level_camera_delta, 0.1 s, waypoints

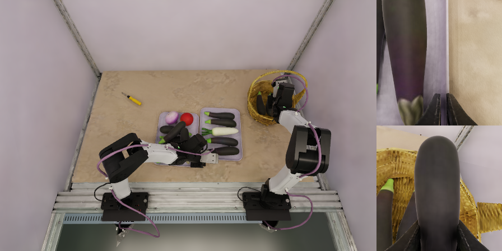R 433 806 622, 35 53 77, 91 -37 -16, 30. L 76 934 350, 59 79 18, -6 27 -96, 9. Camera 954, -1 87 49, 100 1 0

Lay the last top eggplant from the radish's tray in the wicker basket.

R529542519483527507470 L494506497497500502494
